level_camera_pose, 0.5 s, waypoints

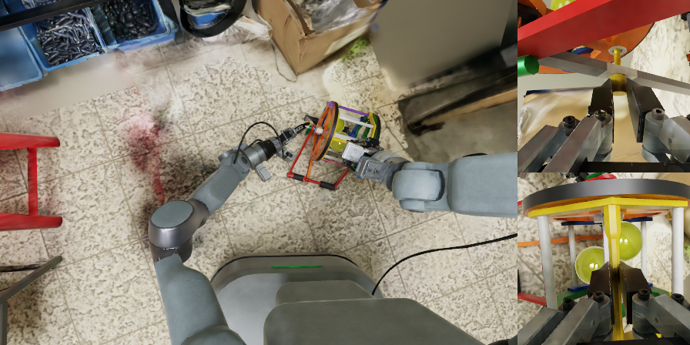R 334 809 125, -11 89 44, 24 -41 88, 8. L 252 966 210, 85 10 52, -4 99 -13, 12. Camera 1105, 9 100 5, 100 -9 0
R584702281489589544524459588008 L563741302585510552496599487012

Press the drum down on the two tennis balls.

R584702281489589544524459588023 L563741302585511552496599487000
